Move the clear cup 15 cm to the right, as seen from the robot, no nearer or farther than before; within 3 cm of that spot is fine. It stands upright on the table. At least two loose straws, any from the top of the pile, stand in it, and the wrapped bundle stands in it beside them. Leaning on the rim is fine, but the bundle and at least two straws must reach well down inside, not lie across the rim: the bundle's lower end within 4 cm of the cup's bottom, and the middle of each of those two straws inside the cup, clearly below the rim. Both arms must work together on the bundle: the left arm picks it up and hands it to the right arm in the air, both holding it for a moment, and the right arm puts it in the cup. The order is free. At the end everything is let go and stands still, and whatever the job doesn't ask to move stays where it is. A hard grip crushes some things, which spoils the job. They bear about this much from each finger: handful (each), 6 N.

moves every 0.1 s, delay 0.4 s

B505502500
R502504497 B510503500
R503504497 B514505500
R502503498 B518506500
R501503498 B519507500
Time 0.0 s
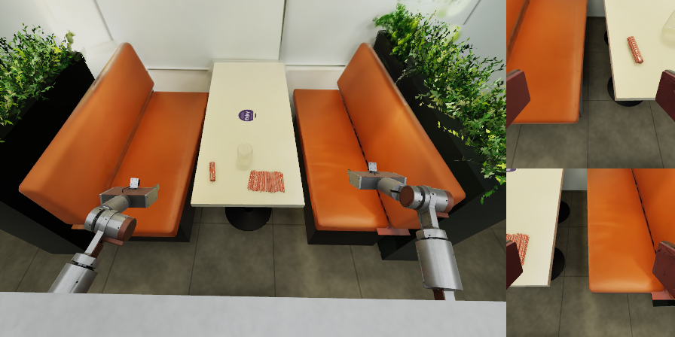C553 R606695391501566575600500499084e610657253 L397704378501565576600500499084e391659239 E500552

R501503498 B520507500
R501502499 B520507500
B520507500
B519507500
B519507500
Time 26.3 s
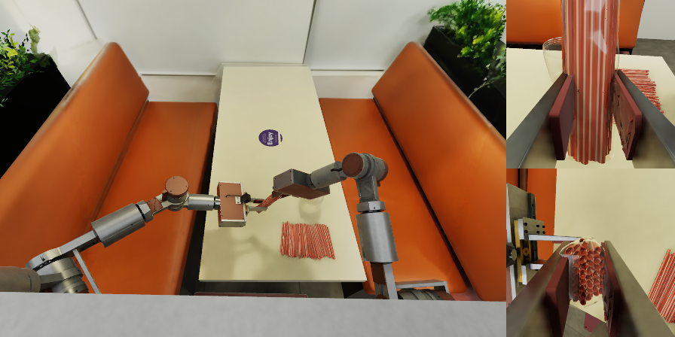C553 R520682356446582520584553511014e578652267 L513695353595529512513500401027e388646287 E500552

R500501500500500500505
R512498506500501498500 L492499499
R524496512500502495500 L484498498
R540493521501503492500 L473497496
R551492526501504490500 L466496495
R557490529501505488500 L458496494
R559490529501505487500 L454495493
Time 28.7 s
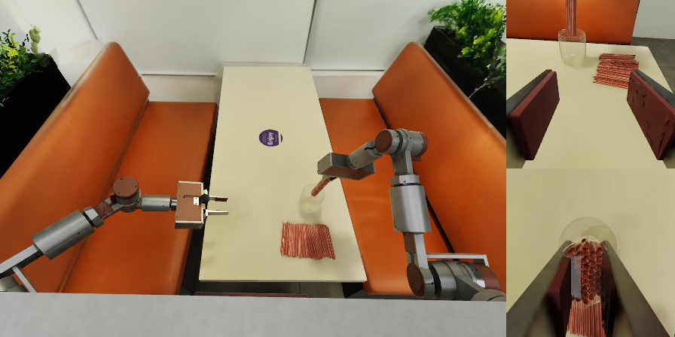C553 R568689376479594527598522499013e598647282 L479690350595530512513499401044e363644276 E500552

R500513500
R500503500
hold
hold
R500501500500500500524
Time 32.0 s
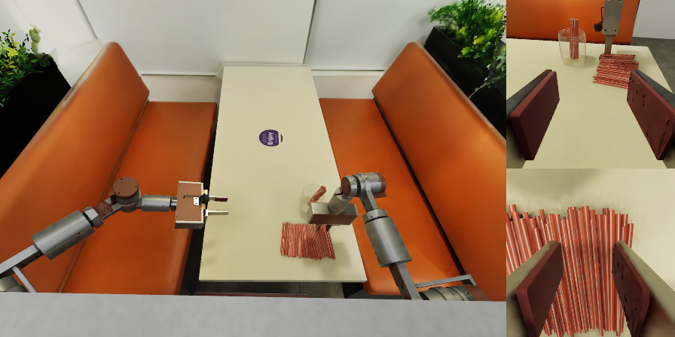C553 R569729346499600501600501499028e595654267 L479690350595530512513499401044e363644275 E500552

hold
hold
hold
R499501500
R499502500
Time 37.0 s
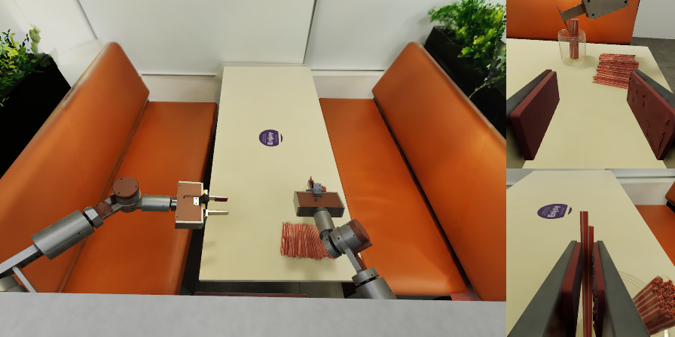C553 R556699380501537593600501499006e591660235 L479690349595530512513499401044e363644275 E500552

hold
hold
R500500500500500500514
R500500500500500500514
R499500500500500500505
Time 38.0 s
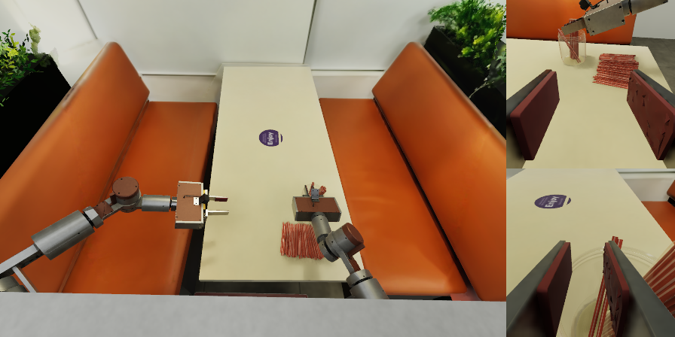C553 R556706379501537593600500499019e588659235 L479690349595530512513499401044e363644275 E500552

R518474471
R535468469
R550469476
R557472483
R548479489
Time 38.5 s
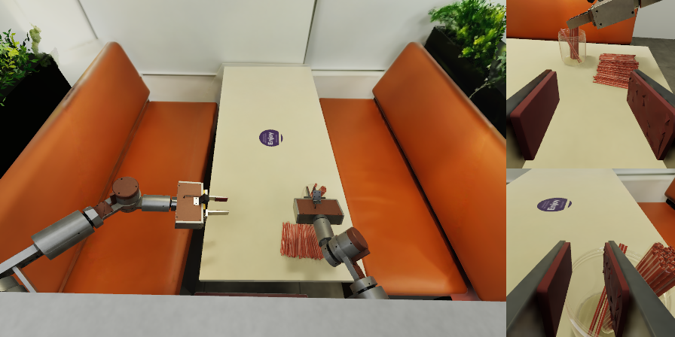C553 R558698372500537593600501499019e595659228 L479690349595530512513499401044e363644276 E500552

R536485493
R518492497
R505498499
hold
hold
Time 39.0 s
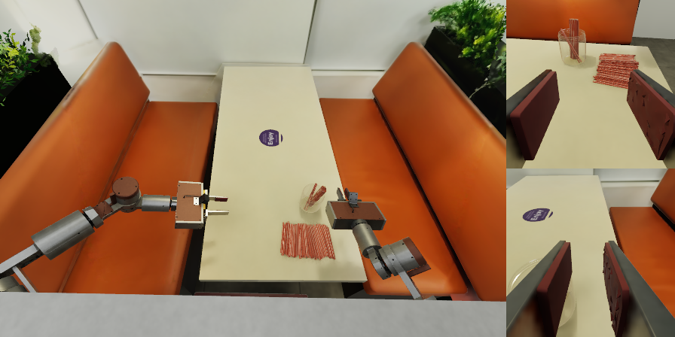C553 R581685364501537593600501498019e617657220 L479690349595530512513499401044e363644275 E500552

hold
hold
hold
hold
hold
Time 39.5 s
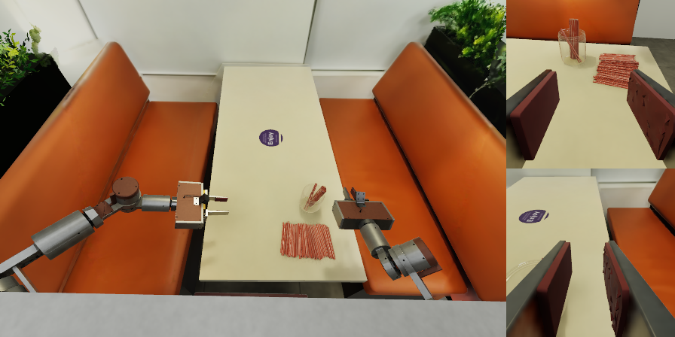C553 R585684363501537593600500498019e622656219 L479690349595530512513499401044e363644275 E500552

hold
hold
hold
hold
hold
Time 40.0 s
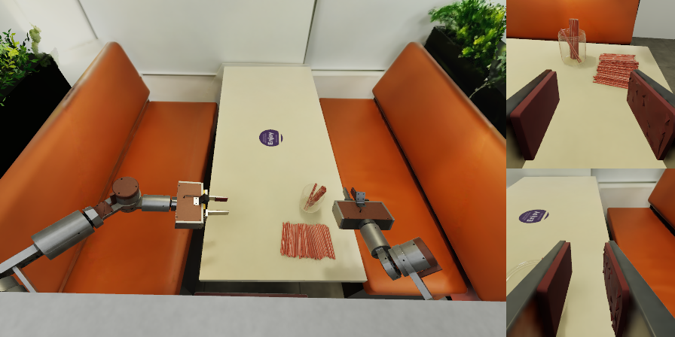C553 R585684363501537593600500498019e622656219 L479690349595530512513499401044e363644275 E500552

done
